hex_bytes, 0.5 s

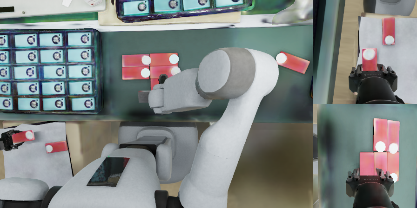R -92 1053 2, -7 98 18, -2 -18 98, 63. L -859 1146 -277, 7 100 1, 17 0 -99, 55. Camera 1215, -12 99 -8, 99 12 0

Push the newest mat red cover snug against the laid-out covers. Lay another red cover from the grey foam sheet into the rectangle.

72C87168581181C7164A8A077BD4907A682F825DC9
